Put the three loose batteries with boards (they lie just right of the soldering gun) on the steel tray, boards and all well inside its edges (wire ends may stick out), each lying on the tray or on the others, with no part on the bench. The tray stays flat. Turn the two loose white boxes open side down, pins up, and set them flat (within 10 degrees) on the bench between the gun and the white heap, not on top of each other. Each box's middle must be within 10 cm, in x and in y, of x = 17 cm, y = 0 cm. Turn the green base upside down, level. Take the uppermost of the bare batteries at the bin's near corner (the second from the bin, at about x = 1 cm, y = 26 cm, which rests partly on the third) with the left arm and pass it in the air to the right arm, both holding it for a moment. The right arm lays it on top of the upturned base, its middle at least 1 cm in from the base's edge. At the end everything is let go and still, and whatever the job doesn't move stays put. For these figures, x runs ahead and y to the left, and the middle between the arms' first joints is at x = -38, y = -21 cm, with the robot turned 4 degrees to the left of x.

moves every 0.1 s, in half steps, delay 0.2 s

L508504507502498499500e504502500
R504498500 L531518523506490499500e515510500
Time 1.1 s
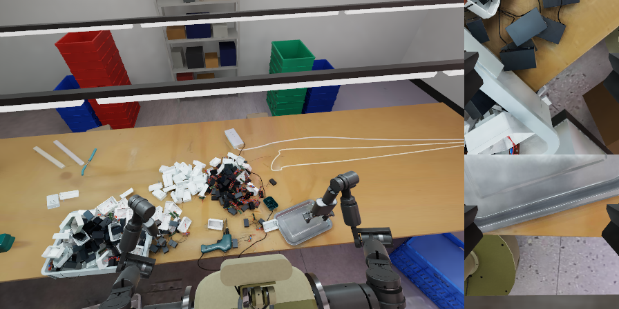C546 R604773389499600503599501513080e635737349 L397775367499600496579499439079e383740326

R504498500 L560532545513482500500e529518500
L588542563520476500500e544526500
L611544574526474495500e554530497
L632540580531474490500e559532495
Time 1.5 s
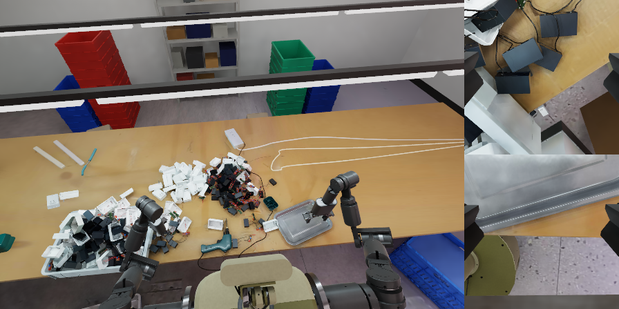C546 R604773389499600503599501513079e635737349 L406779374498600504585503448079e387742326

L644528579534474487500e564530495
L655514570534478482500e565526492
L654502557530482480500e562524491
L639490544528488479500e553518491
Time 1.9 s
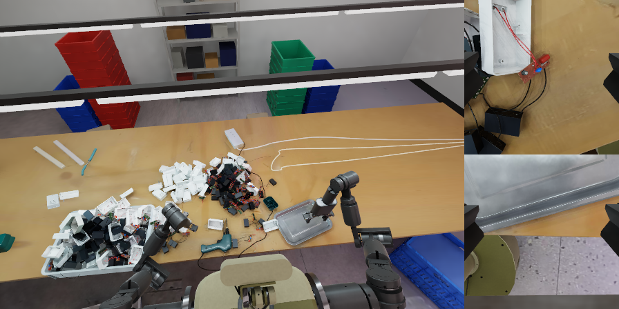C546 R604773389499600503599501513079e635737349 L435786391503596527594506468079e400748326

L610484529521492479500e540514491
L566490514512496488500e523508494
L525496506505498496500e510502498
L505500502
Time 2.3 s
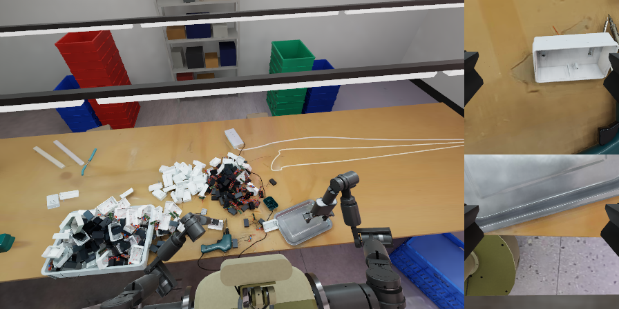C546 R604773389499600503599501513079e635737349 L462784399513588545597498477079e410752324

hold
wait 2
L496520502e493508490
L485562507498498496500e477522469
L475594507e466532454
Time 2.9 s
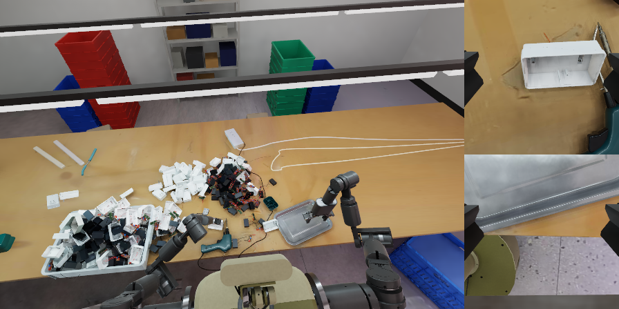C546 R604773389499600503599501513079e635737349 L463785400514588546597497477079e410752323

L475580503499498498500e471524461
L488534499e487510482
L497508497
hold
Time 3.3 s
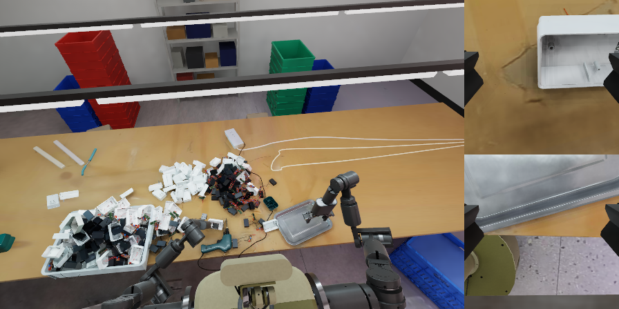C546 R604773389499600503599501513079e635737349 L458800400514588545598495479079e405757316

hold
hold
L500500500500500500460
L500500500500500500460
L500500500500500500460
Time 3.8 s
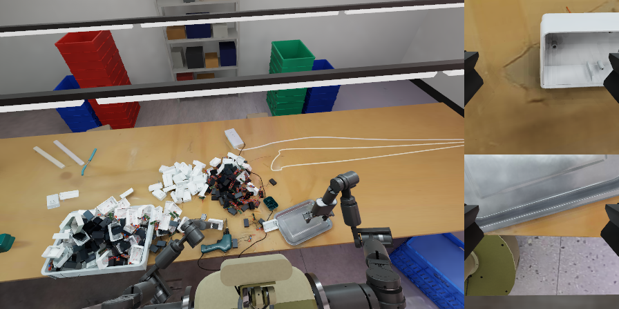C546 R604773389499600503599501513079e635737349 L458801400514588545598495479074e405757316

L500500500500500500460
L500500500500500500471
L500500500500500500485
hold
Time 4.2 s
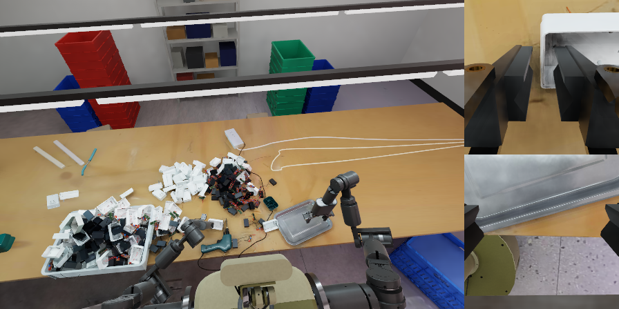C546 R604773389499600503599501513079e635737349 L458801400514588545598495479008e405757316

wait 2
L500484500
L500470500
L501448502
L501434502497500499499
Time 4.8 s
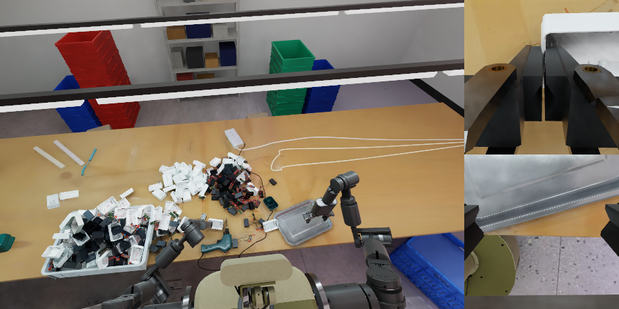C546 R604773389499600503599501513079e635737349 L458798400514588545598495479002e405756317

L502444504
L499460503
L500480500
L500496500
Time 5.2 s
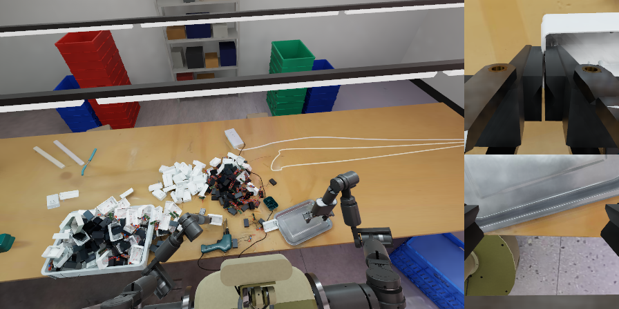C546 R604773389499600503599501513079e635737349 L458787401515589544598495479002e407753322

hold
hold
L503498501499502498499e501498502
L508496503495504494499e501494506
L519492507491508489499e500486515
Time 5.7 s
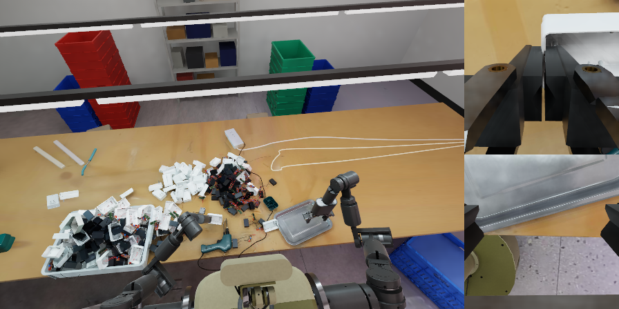C546 R604773389499600503599501513079e635737349 L458785401515589544597494478002e407751324

L530480508487514482499e502478523
L542464509486516474499e504472527
L555446510486518465499e506470528
L568426508490522458499e506468528
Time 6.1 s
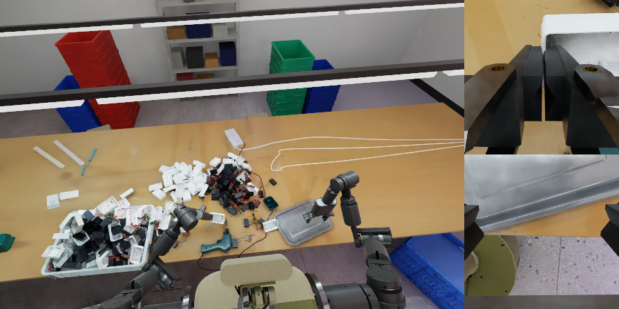C546 R604773389499600503599501513079e635737349 L464782402530589533593479471002e408747328

L571406507493522455499e506466528
L571390505495522452499e508466527
L563382504500520452499e508470523
L553388500502516457499e507474519
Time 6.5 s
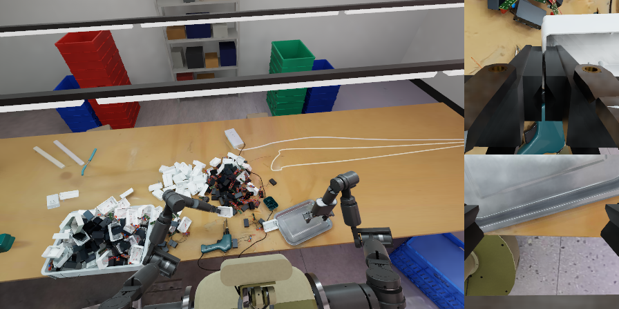C546 R604773389499600503599501513079e635737349 L477766403558578522579452461002e409742333

L538408500503512468499e504480514
L520442500502508481499e504486509
L507476501501504493499e502494504
L503494501
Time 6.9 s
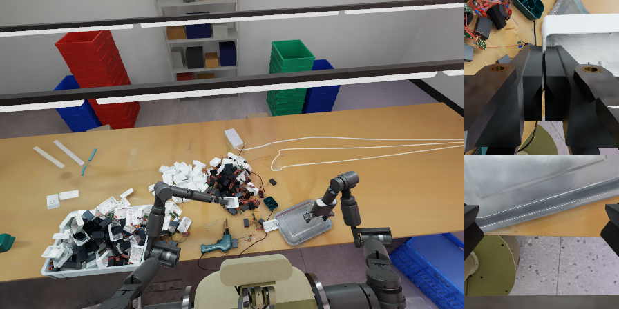C546 R604773389499600503599501513079e635737349 L487745404580558515557434452002e410737336

hold
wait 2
R490502502499500503500e496502502
R461504507495504513500e486504504
R424506513491506528500e472506506
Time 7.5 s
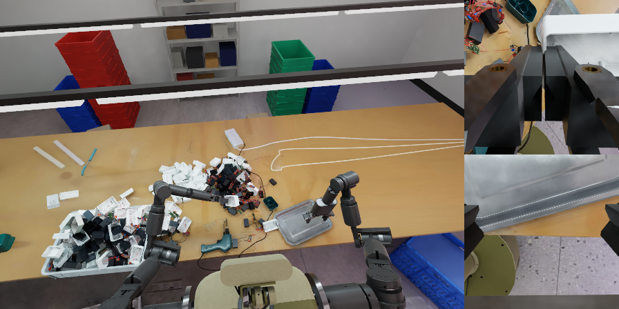C546 R604773389499600503599501513079e634737349 L487744404580558514557433452002e410736337

R389504518488508541500e459510508
R355496520481514550500e448510511
R334484521476516557500e439508511
R320466521472520564500e433508509
